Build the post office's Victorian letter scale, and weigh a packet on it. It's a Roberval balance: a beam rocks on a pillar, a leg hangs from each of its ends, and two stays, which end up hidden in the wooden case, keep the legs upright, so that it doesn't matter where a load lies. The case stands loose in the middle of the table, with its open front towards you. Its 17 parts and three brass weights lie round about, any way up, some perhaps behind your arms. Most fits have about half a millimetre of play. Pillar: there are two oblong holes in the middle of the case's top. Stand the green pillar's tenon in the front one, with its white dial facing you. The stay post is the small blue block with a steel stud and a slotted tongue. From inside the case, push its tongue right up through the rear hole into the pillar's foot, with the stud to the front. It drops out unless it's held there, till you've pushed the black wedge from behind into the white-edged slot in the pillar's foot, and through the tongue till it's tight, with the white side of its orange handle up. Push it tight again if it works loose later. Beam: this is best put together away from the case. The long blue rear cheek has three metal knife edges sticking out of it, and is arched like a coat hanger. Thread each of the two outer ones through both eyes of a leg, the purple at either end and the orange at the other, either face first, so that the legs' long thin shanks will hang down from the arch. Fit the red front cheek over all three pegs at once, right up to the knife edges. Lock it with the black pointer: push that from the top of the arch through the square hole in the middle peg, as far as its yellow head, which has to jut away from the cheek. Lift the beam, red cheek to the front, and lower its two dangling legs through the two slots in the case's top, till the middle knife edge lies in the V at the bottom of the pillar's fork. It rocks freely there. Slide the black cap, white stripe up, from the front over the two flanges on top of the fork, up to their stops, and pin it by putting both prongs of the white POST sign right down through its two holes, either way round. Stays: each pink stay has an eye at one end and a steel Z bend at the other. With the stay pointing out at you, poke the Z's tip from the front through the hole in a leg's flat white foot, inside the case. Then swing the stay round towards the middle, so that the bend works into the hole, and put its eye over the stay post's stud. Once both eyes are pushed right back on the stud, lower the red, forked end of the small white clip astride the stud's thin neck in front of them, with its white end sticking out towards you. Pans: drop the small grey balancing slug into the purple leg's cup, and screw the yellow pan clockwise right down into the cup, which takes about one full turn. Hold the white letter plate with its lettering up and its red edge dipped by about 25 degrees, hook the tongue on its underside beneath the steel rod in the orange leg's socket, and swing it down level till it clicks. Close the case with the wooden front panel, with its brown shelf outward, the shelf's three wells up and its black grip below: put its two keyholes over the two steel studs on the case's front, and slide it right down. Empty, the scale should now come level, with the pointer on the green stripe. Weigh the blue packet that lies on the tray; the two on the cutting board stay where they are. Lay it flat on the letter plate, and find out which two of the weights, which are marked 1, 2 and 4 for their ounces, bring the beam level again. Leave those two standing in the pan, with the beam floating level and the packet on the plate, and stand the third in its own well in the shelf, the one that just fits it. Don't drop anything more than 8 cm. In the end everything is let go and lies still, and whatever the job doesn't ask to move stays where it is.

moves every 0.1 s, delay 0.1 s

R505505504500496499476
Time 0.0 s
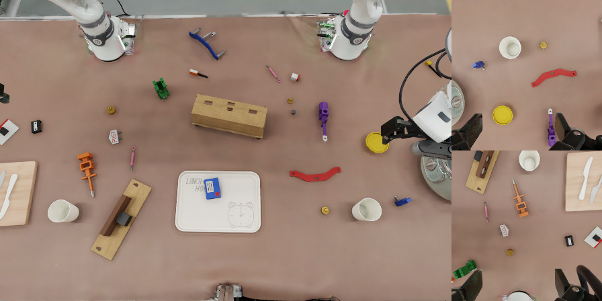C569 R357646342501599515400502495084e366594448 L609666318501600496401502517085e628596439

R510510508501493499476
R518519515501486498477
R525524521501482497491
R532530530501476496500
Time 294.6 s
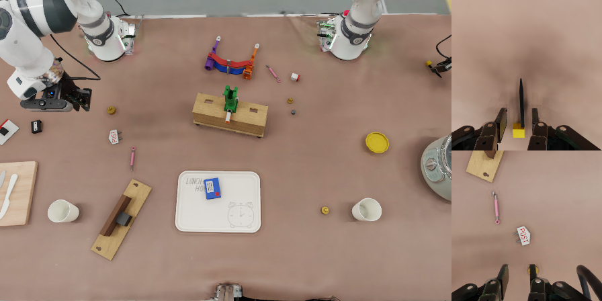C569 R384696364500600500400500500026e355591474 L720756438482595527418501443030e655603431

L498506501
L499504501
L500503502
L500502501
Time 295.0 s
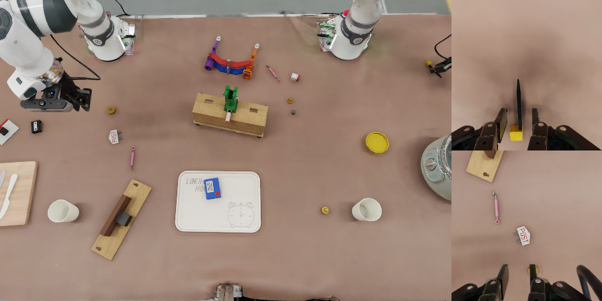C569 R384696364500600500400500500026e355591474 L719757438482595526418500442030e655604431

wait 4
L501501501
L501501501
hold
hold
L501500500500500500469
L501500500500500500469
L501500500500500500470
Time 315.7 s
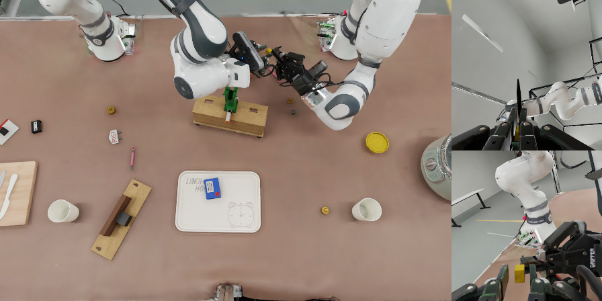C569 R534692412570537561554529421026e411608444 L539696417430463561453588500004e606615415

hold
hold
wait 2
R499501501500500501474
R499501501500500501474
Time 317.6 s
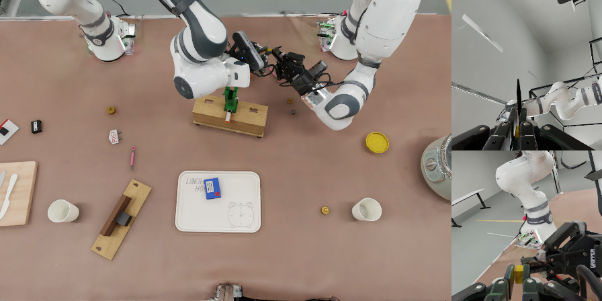C569 R534691412570537561554529421011e411608444 L539696417430463561453588500004e606615415

L500500499500500500512
L500500499500500500512
hold
hold
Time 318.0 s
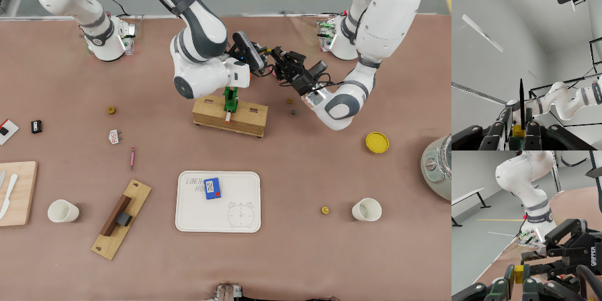C569 R534692413569538562554530421011e411608444 L539696417430463561453588500016e606615415

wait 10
L504502496
L507504493
L511506489
L514507488
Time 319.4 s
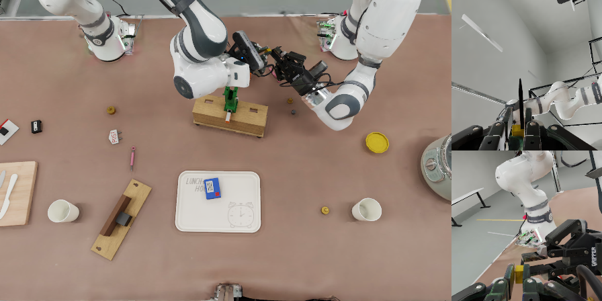C569 R534692412569538561554530421011e411608444 L539696416430463561453588499016e606615415

L515508489
L514508493
L514509495501503501500
L514509497501504501500
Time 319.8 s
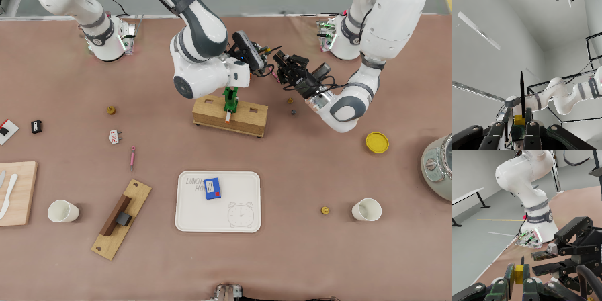C569 R534692412569538561554530421011e411608444 L541697412428465559454589497016e608615414

L515509497500504502500
L516509496500504502500
L516508496500504502500
L514507498500504502500
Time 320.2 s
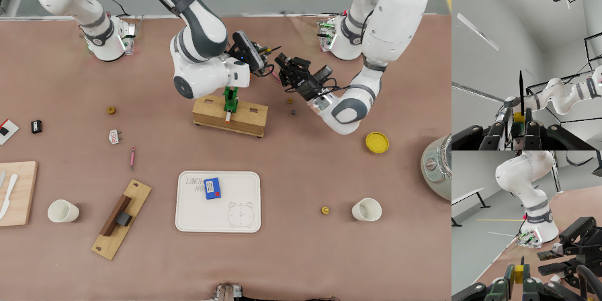C569 R534692412569538561554530421011e411608444 L543698411428465560454589496016e608616413

L512506500500503503500
L510505502501503503500
L510504502501503502500
L509504502501504502500
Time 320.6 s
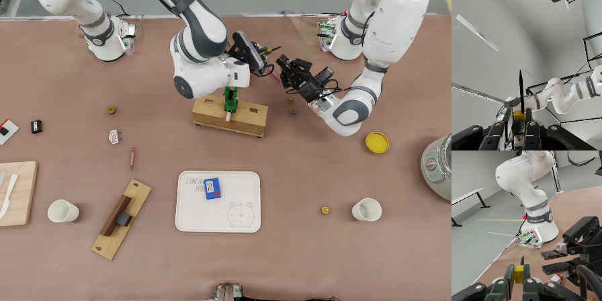C569 R534692412569538561554530421011e411608444 L543699410428466560454589495016e608616413

L509504502501504502500
L509504502501504502500
L509504502501504502500
L509504503501503502500
L508505501501502502500
L505504500
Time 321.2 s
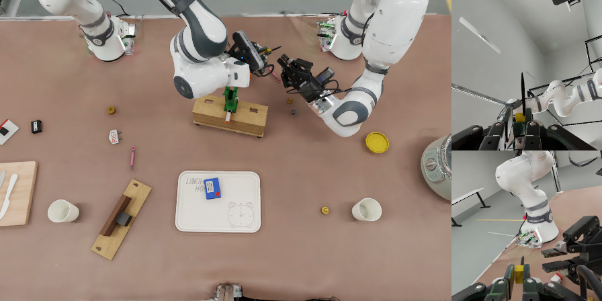C569 R534692412569538561554530421011e411608444 L545699411430465562453588497016e608617412

L504503500
L503501500
L503500501
L503500501
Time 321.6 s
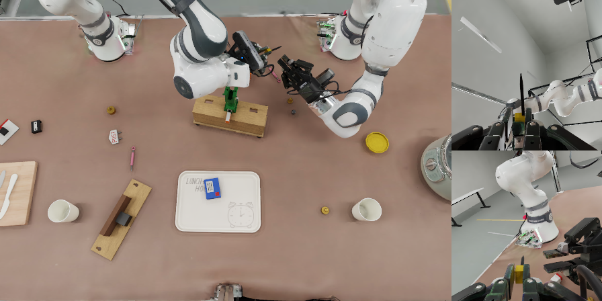C569 R534692412569538561554530421011e411608444 L545699411430464562453588497016e608618411

L503500501
L503501501
L503501501
L503501500
L502501500
L502501500
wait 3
L501498505495502502540
L501495510490503504540
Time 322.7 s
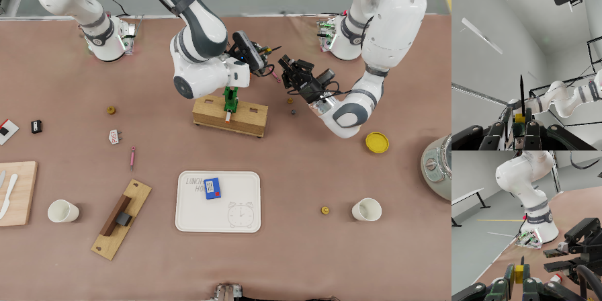C569 R534691412570538561554529421011e411608444 L546700411431464562452588497016e608618411

R492499507498497499490 L498490519483504507540
R484498513497493498490 L494485526478505509531
R469496523496487497490 L491480534473507511519
R454494532494481497490 L489478538470508511506
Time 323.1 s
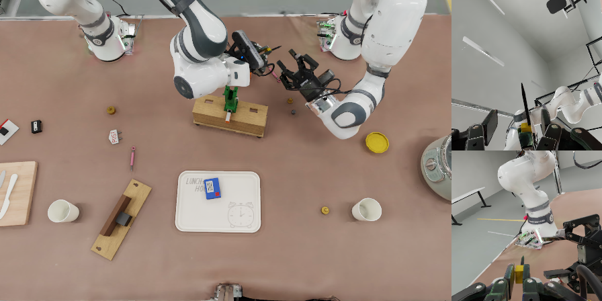C569 R533691413569537562557527422011e410608444 L547698415436467569444582487056e607617413

R436491532492476497490 L490478538469509512500
R424487529490472496490 L492479538469509514500
R417483510490470495490 L496482537470509515500
R415483493490469494490 L498485536471509516500
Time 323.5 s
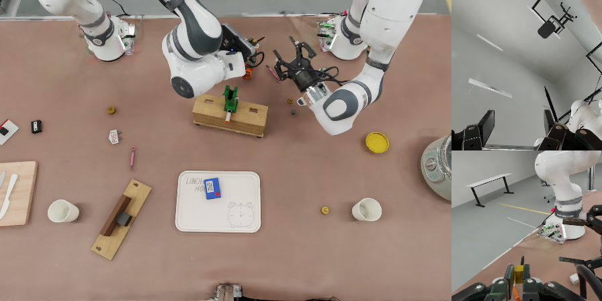C569 R519690421554540574575517436011e407606444 L545693423448480583430565472060e608609421

R422485473491472495490 L499488534472509517500
R431489460491474496490 L500490532473509518500
R444493455492477497490 L500491529473510519500
R455498455493480499490 L501492527474511520500
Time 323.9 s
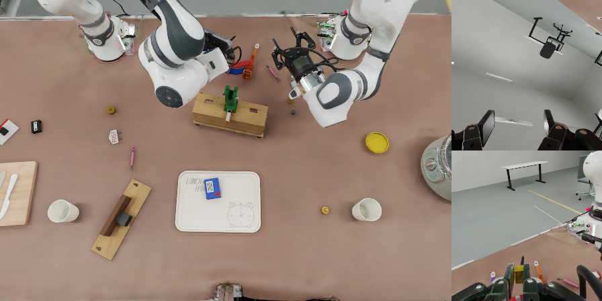C569 R498684415536544582590505457011e402605441 L546690430461493592415542467060e610604429

R465503460494483500490 L501494525475512520500
R471506464495485501490 L501495523476513521500
R476507472497487502490 L500497519476514521500
R479506477497490503490 L500498516477515522500
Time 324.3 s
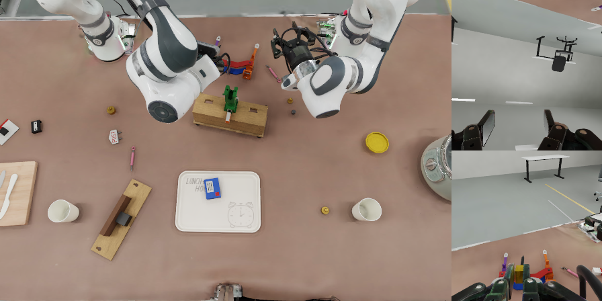C569 R488682403526548584596499471011e404609435 L547688437475509596404511474060e612599436

R484506484498492503490 L499499513478515522500
R487505490499494503490 L498500510479516522500
R488504494499496503490 L498501508479517523500
R488504495499497504490 L497502507480518523500
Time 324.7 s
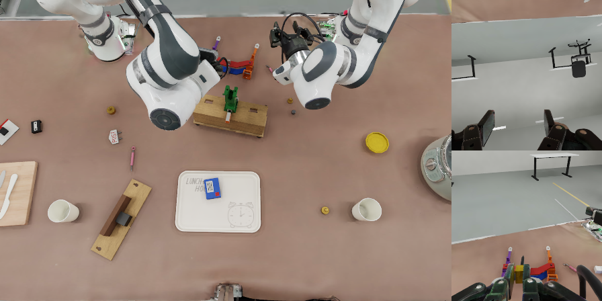C569 R487683400523549584597498475011e405611432 L548688439487521597401487489060e612597441

R488504496499497504490 L496503505481518523500
R488504496500497504490 L495504504482519523500
R488504496500497504490 L494505503483519524500
R488504496500497504490 L494505502483520524500
